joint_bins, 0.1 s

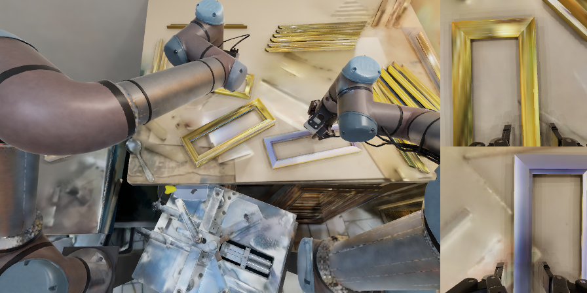R joints 79 -81 128 -138 -90 -111, 451 -336 26, 0 1 -100, -98 -19 0, 48. L joints 50 -48 76 -118 -90 -115, 648 20 27, 0 0 -100, -97 24 0, 47. Camera 82 5 750, 39 -1 -92, -1 -100 1

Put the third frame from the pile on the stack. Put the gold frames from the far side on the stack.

128 128 128 128 128 128 126 128 128 128 128 128 128 124
